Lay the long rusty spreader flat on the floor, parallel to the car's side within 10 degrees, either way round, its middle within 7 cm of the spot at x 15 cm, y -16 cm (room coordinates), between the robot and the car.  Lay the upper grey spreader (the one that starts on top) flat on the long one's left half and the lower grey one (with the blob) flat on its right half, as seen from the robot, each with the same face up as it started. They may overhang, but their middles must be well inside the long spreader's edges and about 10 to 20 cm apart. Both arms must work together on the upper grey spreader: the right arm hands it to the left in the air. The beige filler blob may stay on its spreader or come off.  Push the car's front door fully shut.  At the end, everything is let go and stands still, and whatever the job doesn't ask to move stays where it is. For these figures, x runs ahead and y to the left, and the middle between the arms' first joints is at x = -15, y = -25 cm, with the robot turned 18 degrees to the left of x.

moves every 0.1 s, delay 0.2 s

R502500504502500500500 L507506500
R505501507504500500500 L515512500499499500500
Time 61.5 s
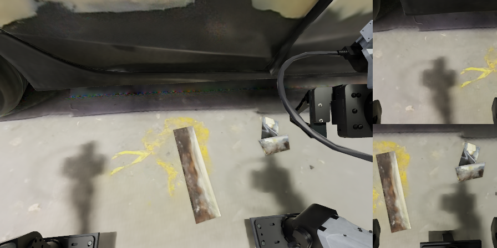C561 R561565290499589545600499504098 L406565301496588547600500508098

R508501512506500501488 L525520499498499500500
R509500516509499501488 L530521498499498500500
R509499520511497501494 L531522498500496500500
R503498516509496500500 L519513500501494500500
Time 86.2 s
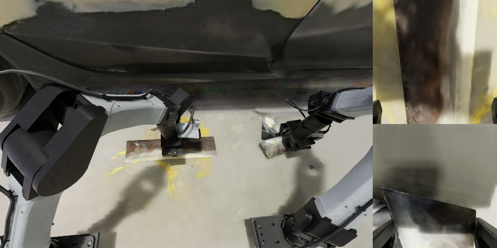C561 R608663317493600495520497402068 L497656313517599501506500400098

R505484511504500497500 L500503499
R504489508503500498500 L500503499
R502496502 L500503499
R500501498 L500503499
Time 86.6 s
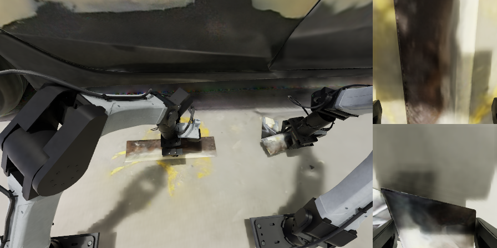C561 R609658320495600500520501402068 L497656313517599501506500400098

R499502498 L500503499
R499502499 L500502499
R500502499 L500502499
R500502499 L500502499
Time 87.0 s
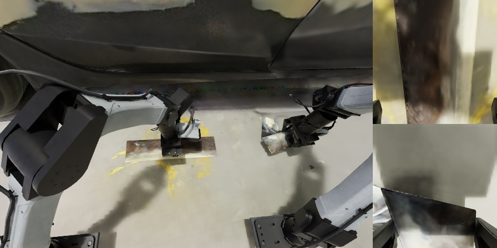C561 R609658320495600499520500402068 L497656313517599501506500400098

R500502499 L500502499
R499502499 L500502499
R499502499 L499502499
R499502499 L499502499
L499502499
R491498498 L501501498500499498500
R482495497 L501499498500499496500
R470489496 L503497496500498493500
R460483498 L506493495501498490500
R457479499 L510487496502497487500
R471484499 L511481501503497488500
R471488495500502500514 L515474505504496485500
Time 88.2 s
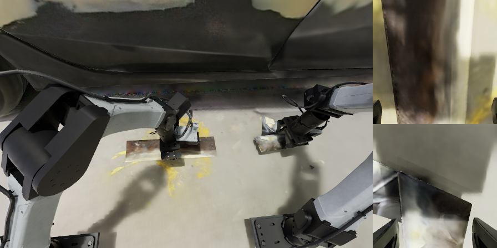C561 R597654319496600499522500403063 L496660310520598499507498400098

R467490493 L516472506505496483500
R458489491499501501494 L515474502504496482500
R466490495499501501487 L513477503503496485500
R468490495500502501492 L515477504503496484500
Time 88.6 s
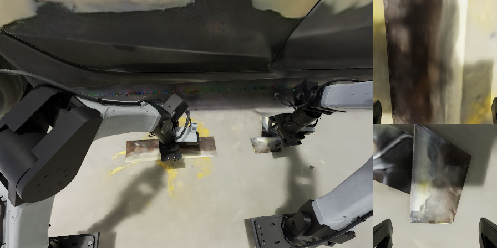C561 R588652318496600499523500403071 L497657309528596502510499400098

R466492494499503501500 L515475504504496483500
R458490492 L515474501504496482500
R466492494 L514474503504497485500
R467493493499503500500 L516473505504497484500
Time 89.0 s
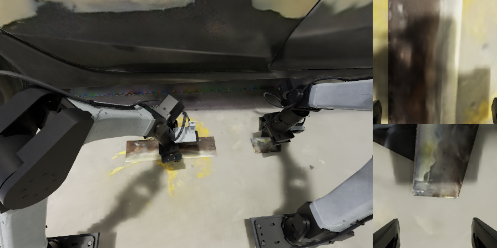C561 R577649318496600499524500403064 L499656308537593504513499401098

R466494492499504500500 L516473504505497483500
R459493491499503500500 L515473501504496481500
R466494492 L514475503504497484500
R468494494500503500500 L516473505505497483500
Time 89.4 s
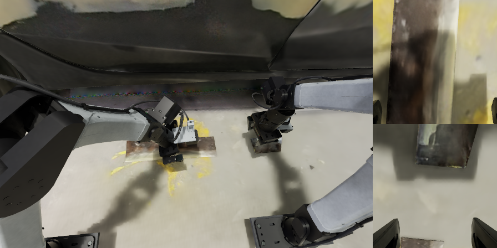C561 R566648317496600499525500403064 L501654307546589507516499401098

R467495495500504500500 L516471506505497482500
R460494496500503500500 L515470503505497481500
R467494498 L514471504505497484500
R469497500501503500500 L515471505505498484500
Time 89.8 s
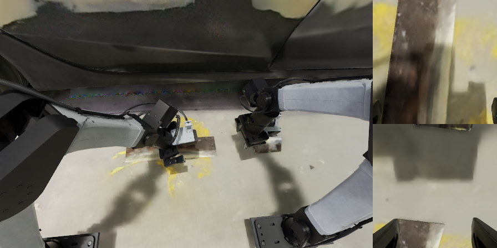C561 R553647314496600499525500403064 L503652306555583510519499402098

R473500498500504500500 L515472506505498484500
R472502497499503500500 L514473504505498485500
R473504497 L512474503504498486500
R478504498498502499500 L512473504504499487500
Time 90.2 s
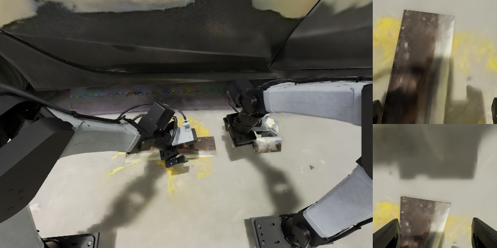C561 R544646314496600500525501403064 L505650306561578513522498402098

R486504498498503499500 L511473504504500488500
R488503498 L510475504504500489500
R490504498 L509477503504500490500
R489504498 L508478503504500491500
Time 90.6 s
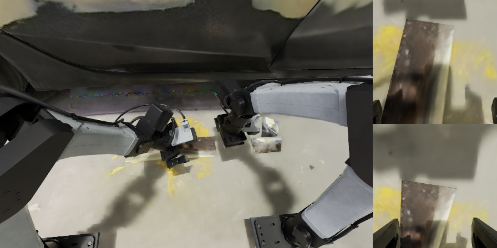C561 R539646314496600500523501403064 L506649306565575514523498403098

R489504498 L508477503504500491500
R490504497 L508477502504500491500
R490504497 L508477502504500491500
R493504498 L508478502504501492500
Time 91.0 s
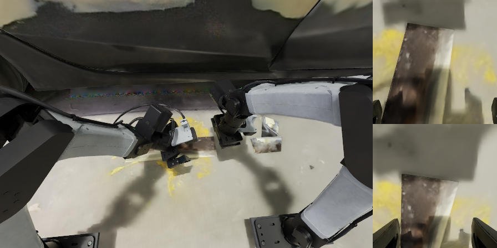C561 R536646314496600500523501403064 L507648306566573515525498403098

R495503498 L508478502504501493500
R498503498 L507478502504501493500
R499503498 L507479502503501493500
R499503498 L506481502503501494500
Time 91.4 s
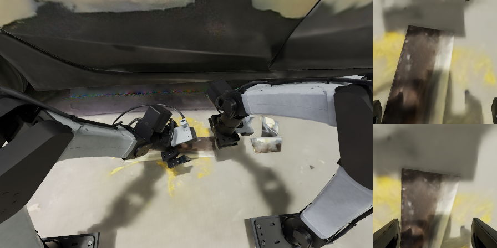C561 R535647314496600500522501402064 L507647306568571516525498403098

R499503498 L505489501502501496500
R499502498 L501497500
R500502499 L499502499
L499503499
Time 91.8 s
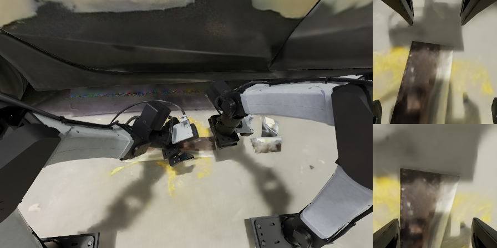C561 R534647313496600499522500402064 L509642307572567518524500403098

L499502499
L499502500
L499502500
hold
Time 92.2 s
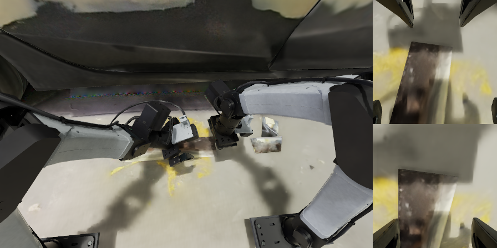C561 R534647313497600499522499402064 L509642307572567517524500403098

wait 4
R500498500500499500535
R500496500500499500535
R507497501500500500520
R515499502
R529502503500501500500
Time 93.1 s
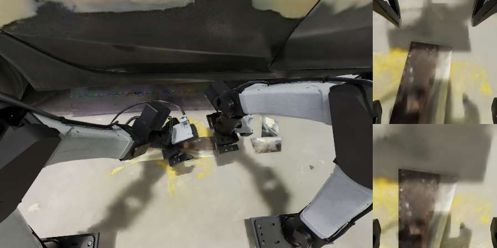C561 R534647313497600499522499402098 L509642307572567517524500403098

R541505503
R542505502501501501500
R540502504503500502500
R538499508504499502500
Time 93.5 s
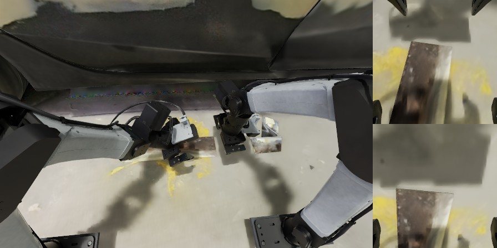C561 R545650313499600495518495402098 L509642307572568517524499403098

R537499509505498502500
R539501509504498502500
R541502506504498502500
R539501506504498502500
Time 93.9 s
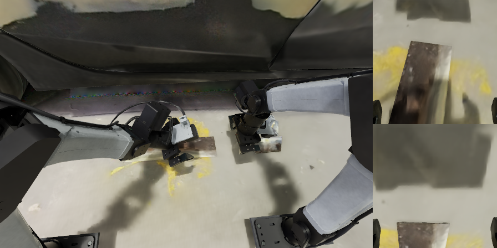C561 R558652315498600496515496401098 L509643307572568517524499403098

R540502506504498502500
R540502507504498501500
R538503506503497501500
R539506504502497501500
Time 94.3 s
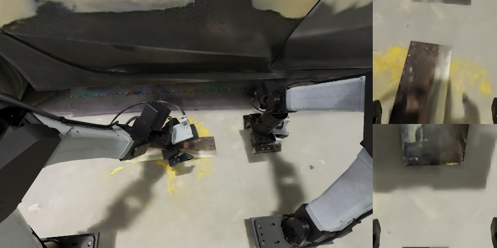C561 R573653317497600498512498401098 L509643307572568517524499403098

R540508504502497501500
R539509505501498501500
R536507507502498501500
R531505509503497501500
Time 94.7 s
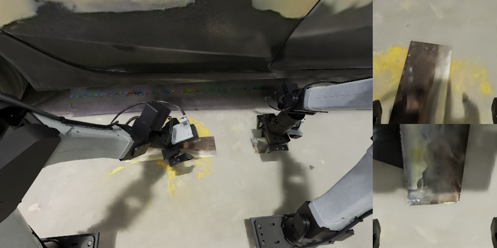C561 R585655317496600497510497401098 L509643307572568517524499403098

R526504508503497501500
R521503506503497501500
R517503506503498501500
R512502505502498501500
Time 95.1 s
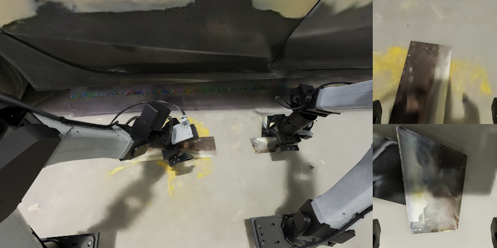C561 R594657318496600497509498400098 L509643307572568517524499403098

R510502505502498501500
R509501505502498501500
R510501504
R510501503
